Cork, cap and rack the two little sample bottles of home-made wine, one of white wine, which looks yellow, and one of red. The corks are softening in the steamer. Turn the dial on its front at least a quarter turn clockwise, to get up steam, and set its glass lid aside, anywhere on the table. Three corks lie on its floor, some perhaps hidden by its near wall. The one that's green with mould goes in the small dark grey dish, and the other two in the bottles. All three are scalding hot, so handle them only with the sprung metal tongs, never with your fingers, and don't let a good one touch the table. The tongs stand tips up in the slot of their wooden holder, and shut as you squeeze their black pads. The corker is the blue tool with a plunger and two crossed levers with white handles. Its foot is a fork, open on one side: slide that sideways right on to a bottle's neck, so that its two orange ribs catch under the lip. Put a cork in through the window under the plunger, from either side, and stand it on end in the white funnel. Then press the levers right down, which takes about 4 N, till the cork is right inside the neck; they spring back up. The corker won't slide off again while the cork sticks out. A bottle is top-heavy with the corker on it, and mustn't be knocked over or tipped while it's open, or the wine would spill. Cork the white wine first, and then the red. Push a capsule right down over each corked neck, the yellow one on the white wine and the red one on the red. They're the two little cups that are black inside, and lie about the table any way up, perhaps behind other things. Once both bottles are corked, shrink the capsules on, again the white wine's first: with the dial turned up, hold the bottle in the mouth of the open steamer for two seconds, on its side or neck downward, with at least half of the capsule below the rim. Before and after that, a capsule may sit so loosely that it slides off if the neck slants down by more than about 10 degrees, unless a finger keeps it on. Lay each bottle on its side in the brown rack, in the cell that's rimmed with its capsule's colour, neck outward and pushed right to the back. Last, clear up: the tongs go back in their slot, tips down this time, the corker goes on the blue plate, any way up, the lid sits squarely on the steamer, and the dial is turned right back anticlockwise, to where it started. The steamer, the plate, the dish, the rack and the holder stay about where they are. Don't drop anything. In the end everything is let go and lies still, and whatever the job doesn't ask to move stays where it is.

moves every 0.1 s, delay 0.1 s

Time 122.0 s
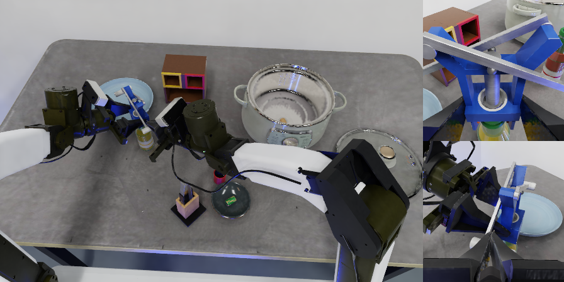C554 R464640362420533550553501585000 L455650377574540555559501420046

R516498482500501500540
R510488483504500505540
R501496494505499507540
R494506506505499508535
R493503509505499508522
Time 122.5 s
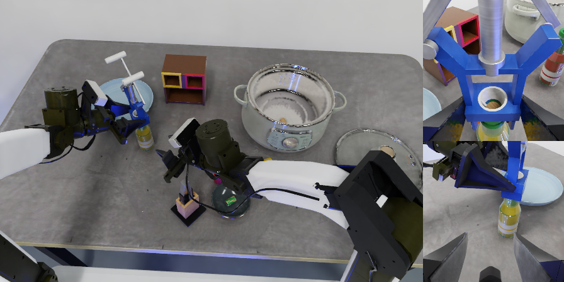C554 R472650355424541550555502583050 L455650376574539555560500420046

R486485518506498507509
R478470528507497507500
R477468532507497505500
R479488523507497506500
R479505514507497507500
